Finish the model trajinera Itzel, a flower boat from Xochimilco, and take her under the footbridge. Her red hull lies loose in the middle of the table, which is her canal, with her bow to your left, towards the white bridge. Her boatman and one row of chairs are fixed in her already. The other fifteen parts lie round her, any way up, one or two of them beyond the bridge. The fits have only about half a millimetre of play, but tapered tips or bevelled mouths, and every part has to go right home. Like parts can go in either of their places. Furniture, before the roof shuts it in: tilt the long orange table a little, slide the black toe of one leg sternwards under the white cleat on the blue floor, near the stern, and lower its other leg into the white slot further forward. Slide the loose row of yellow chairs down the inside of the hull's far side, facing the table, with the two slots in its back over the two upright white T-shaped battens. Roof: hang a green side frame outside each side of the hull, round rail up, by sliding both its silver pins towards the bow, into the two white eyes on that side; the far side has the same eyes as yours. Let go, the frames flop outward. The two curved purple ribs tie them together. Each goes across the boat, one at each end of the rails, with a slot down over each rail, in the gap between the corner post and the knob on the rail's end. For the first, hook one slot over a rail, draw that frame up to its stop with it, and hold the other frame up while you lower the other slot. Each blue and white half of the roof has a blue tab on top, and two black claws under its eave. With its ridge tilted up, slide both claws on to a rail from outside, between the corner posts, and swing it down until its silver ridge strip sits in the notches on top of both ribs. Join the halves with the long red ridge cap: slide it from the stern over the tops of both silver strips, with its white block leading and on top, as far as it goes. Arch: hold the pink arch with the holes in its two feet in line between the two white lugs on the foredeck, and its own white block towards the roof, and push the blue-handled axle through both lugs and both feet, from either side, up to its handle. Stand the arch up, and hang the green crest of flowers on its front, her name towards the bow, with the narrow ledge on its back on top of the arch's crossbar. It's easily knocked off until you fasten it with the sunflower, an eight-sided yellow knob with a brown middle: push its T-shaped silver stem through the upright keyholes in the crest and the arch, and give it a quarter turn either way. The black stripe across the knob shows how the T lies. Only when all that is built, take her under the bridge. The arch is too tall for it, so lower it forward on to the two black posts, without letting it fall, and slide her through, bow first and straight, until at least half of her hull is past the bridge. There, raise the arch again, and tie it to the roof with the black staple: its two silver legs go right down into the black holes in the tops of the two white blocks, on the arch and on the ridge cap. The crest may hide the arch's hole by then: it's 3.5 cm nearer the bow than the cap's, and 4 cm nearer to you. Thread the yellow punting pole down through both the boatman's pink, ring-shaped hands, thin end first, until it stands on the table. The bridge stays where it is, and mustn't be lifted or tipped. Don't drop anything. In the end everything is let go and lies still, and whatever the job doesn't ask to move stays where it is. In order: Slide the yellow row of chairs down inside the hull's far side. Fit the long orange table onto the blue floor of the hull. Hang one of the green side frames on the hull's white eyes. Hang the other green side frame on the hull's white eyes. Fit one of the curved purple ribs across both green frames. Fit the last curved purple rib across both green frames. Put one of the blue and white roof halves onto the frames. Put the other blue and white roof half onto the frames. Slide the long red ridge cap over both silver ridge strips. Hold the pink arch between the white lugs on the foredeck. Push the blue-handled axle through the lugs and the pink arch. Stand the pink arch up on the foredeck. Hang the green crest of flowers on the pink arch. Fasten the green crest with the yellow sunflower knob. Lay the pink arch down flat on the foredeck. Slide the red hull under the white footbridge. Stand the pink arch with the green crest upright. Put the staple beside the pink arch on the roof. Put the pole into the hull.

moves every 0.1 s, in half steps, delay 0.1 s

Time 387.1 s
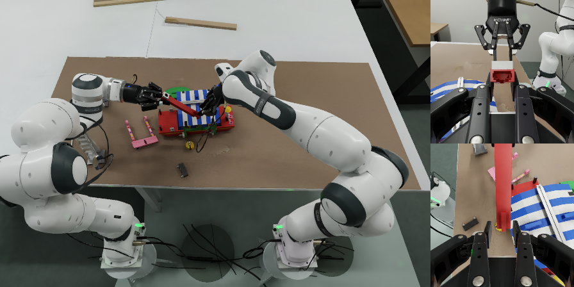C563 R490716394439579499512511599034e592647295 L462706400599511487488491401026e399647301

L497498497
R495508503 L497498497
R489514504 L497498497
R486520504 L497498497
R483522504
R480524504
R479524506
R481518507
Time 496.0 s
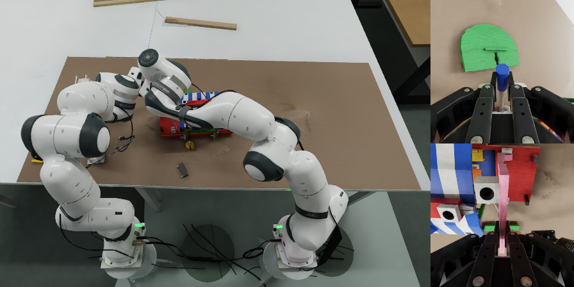C563 R454736423503596527401506490009e548677333 L445762454564567538570429507016e405655331

L549542442492508501490
L549540442492510501490
L549540442492510501490
L550540443490512502490
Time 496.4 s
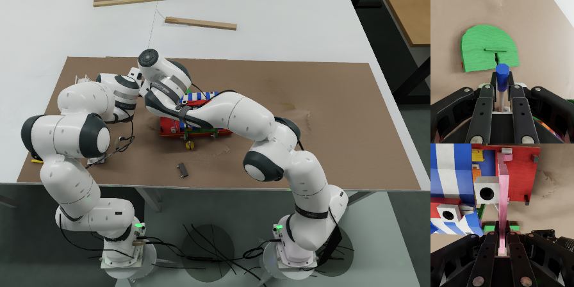C563 R454736423503596527401506490009e548677333 L445763454564566539569428508016e405655331

L550540443490512502490
L550540443490512502490
L550540443490512502490
L550540443490512502490
L550540443490512502490
L550540443490512502490
L550540443490512502490
L550540443490512502490
L550540443490512502490
L550540443490512502490
L500500500500500500490
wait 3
L503502497
L504502496
L505504494
L506504490
L508506488499502501490
L510506485
L512508484
L513508482
L516510479
L517512478497504500490
L517512475
L520514472
L521514470496506502490
L522516469496506502490
L525516466496506502490
L526518464496506502490
L527518463496506502490
L529520459496506502490
L530522457496508502490
L531522456496508502490
L534524455493508502490
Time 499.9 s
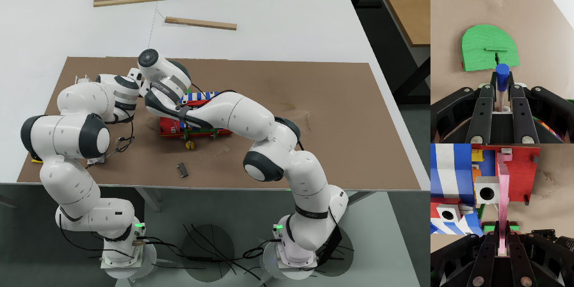C563 R454736423503596527401506490009e548677333 L445762453564566540569428508016e405655331

L537526452493508502490
L538528451493508502490
L539528449493510502490
L541530448493510502490
L543532445493510502490
L545532443493510502490
L546534442492510503490
L547536440490512502490
L550536437490512502490
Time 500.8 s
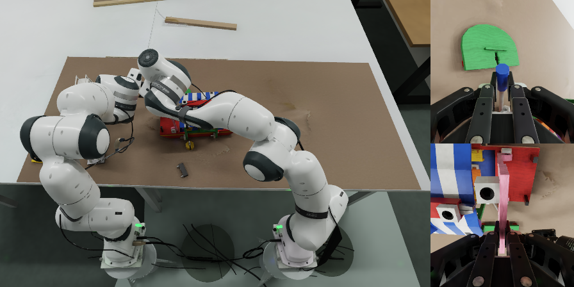C563 R454736423503596527401506490009e548677333 L445762453563566541569428508016e405655330

L551538436490512502490
L551540433490512502490
L552540432490514502490
L554542430489514501490
L558544428489514501490
L559544427489514501490
L559544427489514501490
L559544427489514501490
L559544427489516501490
L559546427489516501490
L559546427489516501490
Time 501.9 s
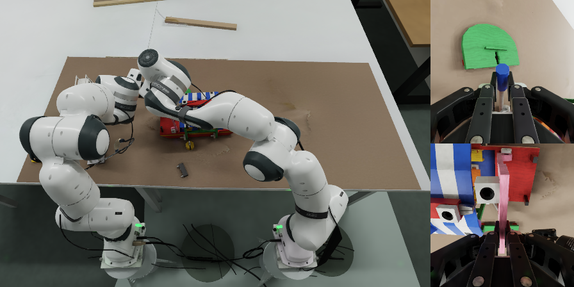C563 R454736423503596526401506490009e548677333 L445762453563566541570429508016e405654329

L558546428489516501490
L559546430489516501490
L559546430489516501490
L559546430489516501490
L559546430489516501490
L559546430489516501490
L559546430489516501490
L559546430489516501490
L500500500500500500490
hold
hold
hold
L508506497500502500490
L514512493497504500490
L519516490497506500490
L528522487494506500490
L533526484494508500490
L541532480492510501490
L547538477492512501490
L551542476490512502490
L552542474490514502490
L553544467489514501490
L556544461489514501490
L554544460489514501490
L554544454489514501490
L556544448489514501490
L556544448489514501490
L556544448489514501490
L556544448489514501490
L556544448489514501490
L556544448489514501490
L556544448489514501490
L556544448489514501490
L556544448489514501490
L556544448489514501490
L556544448489514501490
L556544448489514501490
L556544448489514501490
L556544448489514501490
L500500500500500500490
hold
hold
hold
L507506495499502501490
L514510493497504500490
L521516489497506500490
L526522486494506500490
L533526481494508500490
L538532478492510501490
L544536475492512501490
L549540471490512502490
L551542470489514501490
L552542466489514501490
L554544460489514501490
L555544453489514501490
L555544447489514501490
L555544447489514501490
L555544447489514501490
L555544447489514501490
L555544447489514501490
L555544447489514501490
L555544447489514501490
L555544447489514501490
L555544447489514501490
L555544447489514501490
L555544447489514501490
L555544447489514501490
L555544447489514501490
L555544447489514501490
L500500500500500500490
hold
hold
hold
L507506495499502501490
L514510493497504500490
L521516489496506502490
L526520486494506500490
L533526481493508502490
L538532478492510501490
L544536475492512501490
L549540471489512501490
L551542470489514501490
L553542464489514501490
L556544458489514501490
L555542453489514501490
L555542447489514501490
L555544447489514501490
L555544447489514501490
L555542447489514501490
L555542447489514501490
L555544447489514501490
L555544447489514501490
L555544447489514501490
L555544447489514501490
L555544447489514501490
L555544447489514501490
L555544447489514501490
L555544447489514501490
L555544447489514501490
L500500500500500500490
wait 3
L503502497
L504502496
L505504494
L508506491
L509506490499502501490
L511508488
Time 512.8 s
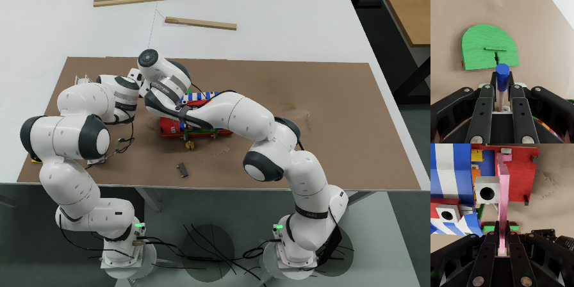C563 R454736423503596526401506490009e548677333 L445762453563566541570429508016e405655330

L513508485
L515510484497504500490
L516510482
L517512478
L518514476
L520514475496506502490
L522516472496506502490
L524516470496506502490
L525518469496506502490
L528520466494506500490
L529520464494506500490
L530522463494508500490
L531522458494508500490
L533524457494508500490
L534526455493508502490
L537526452493508502490
L538528451493510502490
L539528449493510502490
L542530446492510501490
L543532445492510501490
L545532443492510501490
L546534442492512501490
L549536439492512501490
L550536437490512502490
L551538436490512502490
L553540434490512502490
L555540431489514501490
L557542430489514501490
L558544428489514501490
L559546427489514501490
L559546427489514501490
L559546427489514501490
L559546427489514501490
L559546427489516501490
L559546427489516501490
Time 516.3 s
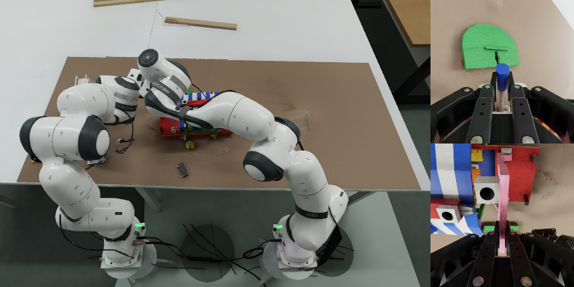C563 R454736423503596527401506490009e548677333 L445762453562566542570429508016e405654329

L559546427489516501490
L559546427489516501490
L559546427489516501490
L559546427489516501490
L559546427489516501490
L559546427489516501490
L559546427489516501490
L559546427489516501490
L500500500500500500490
hold
hold
hold
L507506495
L514512493497502500490
L519516490496504499490
L525522487494506500490
L532528482493506499490
L537532479492508501490
L544538477492510501490
L547542474489510501490
L549544474489510501490
L550544467489512501490
L551544460489512501490
L552544453489512501490
L554544449489512501490
L554544449489512501490
L554544449489512501490
L554544449489512501490
L554544449489512501490
L554544449489512501490
L554544449489512501490
L554544449489512501490
L554544449489512501490
L554544449489512501490
L554544449489512501490
L554544449489512501490
L554544449489512501490
L554544449489512501490
L500500500500500500490
hold
hold
hold
L507506495
L512510492497502500490
L518516489496504499490
L525522484494506500490
L530526481494506500490
L535532478492508501490
L541536475492508501490
L546540472489510501490
L548542470489510501490
L549542466489510501490
L550544459489510501490
L551544454489510501490
L552544447489510501490
L552544447489510501490
L552544447489510501490
L552544447489510501490
L552544447489510501490
L552544447489510501490
L552544447489510501490
L552544447489510501490
L552544447489510501490
L552544447489510501490
L552544447489510501490
L552544447489510501490
L552544447489510501490
L552544447489510501490
L500500500500500500490
hold
hold
hold
L507506495
L512510492497502500490
L518516489496504499490
L525522484494504500490
L530526481494506500490
L535532478492508501490
L541536475492508501490
L546540472489508501490
L548542470489510501490
L549542466489510501490
L550544459489510501490
L551544454489510501490
L552544447489510501490
L551544449489510501490
L551544449489510501490
L551544449489510501490
L551544449489510501490
L551544449489510501490
L551544449489510501490
L551544449489510501490
L551544449489510501490
L551544449489510501490
L551544449489510501490
L551544449489510501490
L551544449489510501490
L551544449489510501490
L500500500500500500490
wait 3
L503502497
L504502496
L505504494
L508506491
L509506490497502500490
L511508488
L512508484
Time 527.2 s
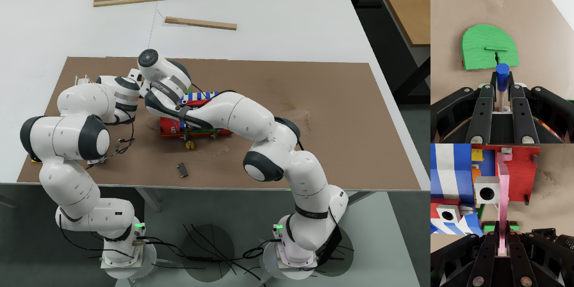C563 R454736423503596527401506490009e548677333 L445762453563566542569429509016e405655329

L513510482
L516512479
L517512478
L518514476
L521516473
L522516472496504502490
L524518470496506502490
L526518467494506500490
L528520466494506500490
L527520463494506500490
L530522460494506500490
L531524458493506502490
L533524457493506502490
L535526454493508502490
L537528452493508502490
L538528451492508501490
L541530448492508501490
L542532446492508501490
L543532445492508501490
L546534442490510502490
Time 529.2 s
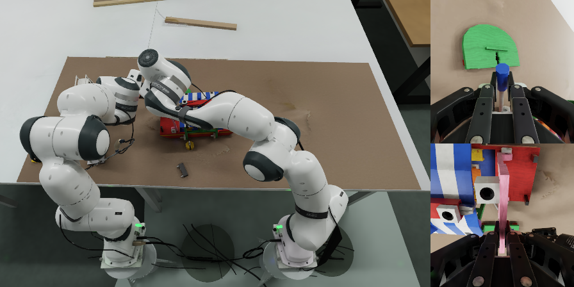C563 R454736423503596527401506490009e548677333 L445762453562566542569428509016e405654329

L547534440490510502490
L549536439490510502490
L551538436490512502490
L553540434489512501490
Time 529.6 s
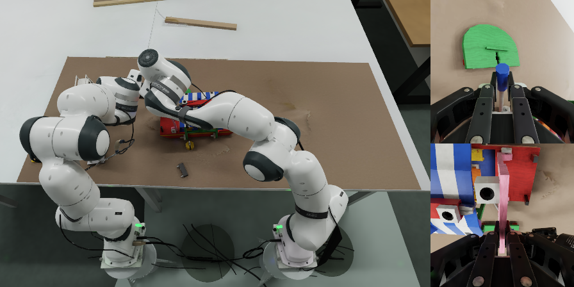C563 R454736423503596527401506490009e548677333 L445762452562566543569429510016e405654329

L554542433489512501490
L555542431489512501490
L556544427489512501490
L558544428489512501490
L558544428489514501490
L557544430489514501490
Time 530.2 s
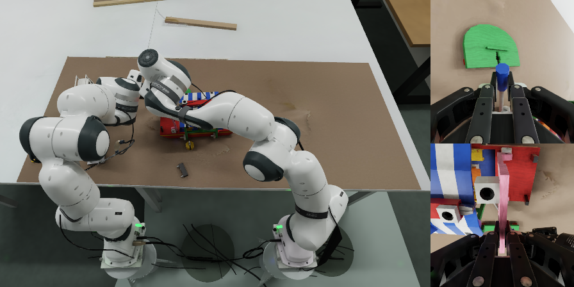C563 R454736423503596527401506490009e548677333 L444762452562566543569429510016e405654329

L557544430489514501490
L557544430489514501490
L557544430489514501490
L557544430489514501490
L558544431489514501490
L558544431489514501490
L558544431489514501490
L558544431489514501490
L558544431489514501490
L558544431489514501490
L500500500500500500490
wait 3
L508506497499502499490
L514510493497504500490
L521516492497506500490
L529520488494506500490
L535526485494508500490
L541532483492510501490
L547536480492512501490
L552540477489512501490
L554540475489512501490
L555542468489514501490
L556542461489512501490
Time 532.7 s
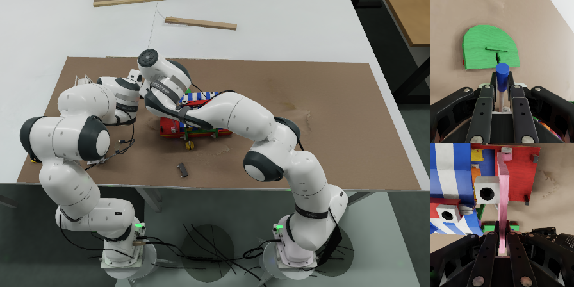C563 R454736423504596527401506490009e548677333 L445762453562566543569429510016e405654329

L555542456489512501490
L558542450489512501490
L558542450489512501490
L558542450489512501490
L558542450489512501490
L558542450489512501490
L558542450489512501490
L558542450489512501490
L558542450489512501490
L558542450489512501490
L558542450489512501490
L558542450489512501490
L556542448489512501490
L556542448489512501490
L556542448489512501490
L500500500500500500490
hold
hold
hold
L507506495499502499490
L514510493497504500490
L521516489496504499490
L526520486494506500490
L532524482493508499490
L540530479492508501490
L545534476490510499490
L551538473489512501490
L552540471489512501490
L553540467489512501490
L554542460489512501490
L555542456489512501490
L556542448489512501490
L556542448489512501490
L556542448489512501490
L556542448489512501490
L556542448489512501490
L556542448489512501490
L556542448489512501490
L555542450489512501490
L555542450489512501490
L555542450489512501490
L555542450489512501490
L555542450489512501490
L555542450489512501490
L555542450489512501490
L500500500500500500490
hold
hold
hold
L507506495
L514510493497502500490
L521516489496504499490
L526520486494506500490
L532526482493506499490
L538530478492508501490
L545534476490510499490
L548538473489510501490
L551540473489510501490
L552540466489510501490
L554542460489512501490
L554542454489512501490
L556542448489512501490
L556542448489512501490
L555542450489512501490
L555542450489512501490
L555542450489512501490
L555542450489512501490
L555542450489512501490
L555542450489512501490
L555542450489512501490
L555542450489512501490
L555542450489512501490
L555542450489512501490
L555542450489510501490
L555542450489510501490
L500500500500500500490
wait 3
L503502497
L504502496
L505504494
L508506491
L509506490497502500490
L512508487
L513508485
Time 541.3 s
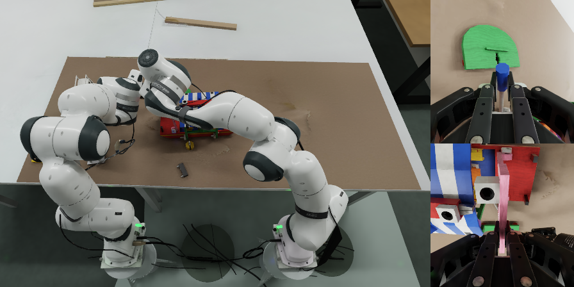C563 R454736423504596527401506490009e548677333 L445762453561566543569429510016e405654329

L515510484
L516510479
L517512478
L520514475
L521514473497504500490
L522516472494504500490
L525516469494506500490
L526518467494506500490
L529518464494506500490
L530520463494506500490
L532522461494506500490
L534522458494506500490
L536524457494506500490
L537524455492508501490
L540526452492508501490
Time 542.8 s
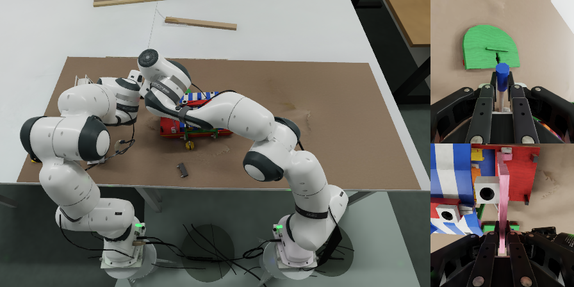C563 R454736423504596527401506490009e548677333 L445762453561566544569429510016e405654329

L541526451492508501490
L544528448492510501490
L545530446492510501490
L546530445492510501490
L549532442492510501490
L549534439490510499490
L550534437489510501490
L553536437489512501490
L554536436489512501490
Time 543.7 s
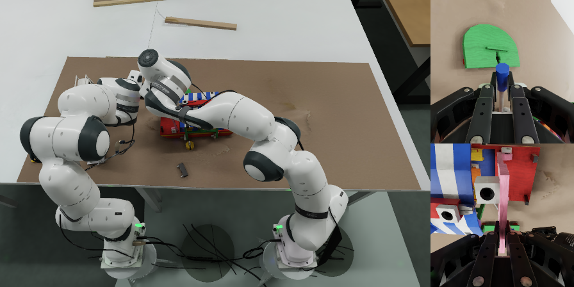C563 R454736423504596527401507490009e548677333 L445762452561566544569429511016e405654329

L555538434489512501490
L555540431489512501490
L557540430489512501490
L557540430489512501490
L557540430489512501490
L555540431489512501490
R496500502 L557540433489512501490
R496500502 L557542433489514501490
R496500502 L557542433489514501490
R496500502 L557542433489514501490
R496500502 L557542433489514501490
R496500502 L557542433489514501490
R496500502 L557542433489514501490
R496500502 L557542433489514501490
R496500502 L557542433489514501490
R496500502 L557542433489514501490
R496500502 L500500500500500500490
R496500502
R496500502
R496500502
R496500502 L493494505
R496500502 L487488512
R496500502 L478480518
R496500502 L470474524
R496500502 L464468532
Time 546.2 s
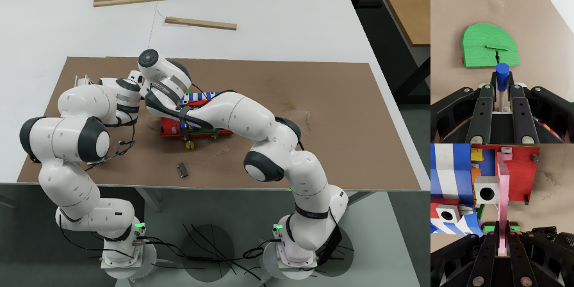C563 R455736423504596527401507490009e548677333 L445762452561566544569429510016e405654328

L457464537
L456464538
L457466537
L455468535
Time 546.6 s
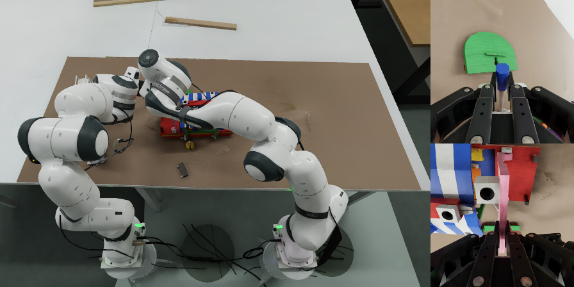C563 R455736423504596527401507490009e548677333 L442758455562565544569428509016e404654328

L455470535
L453472535
L453472535
L451468537
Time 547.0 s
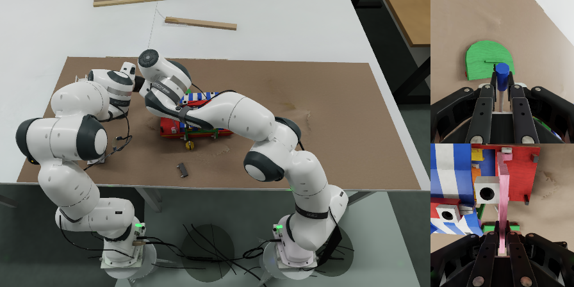C563 R455736423504596527401507490009e548677333 L438755458562565544569428509016e403654328

L453462538
L453456538
L453452538
L459464531
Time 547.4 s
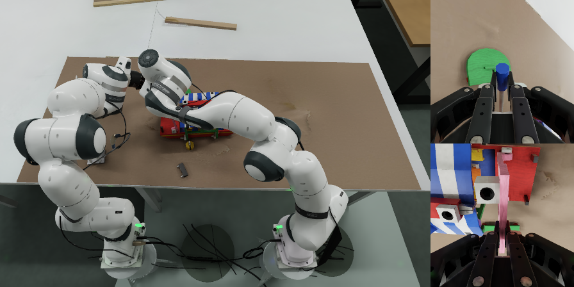C563 R455736423504596527401507490009e548677333 L435749461562565544568428509016e403654328

L466476523
L473488516
L475494513
L479496511
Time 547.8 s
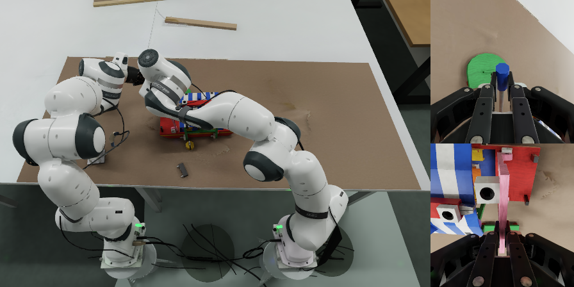C563 R454736423503596527401506490009e548677333 L432746463562565544569428510016e402654328

L486498509
L495502506
L499504504
L503504503
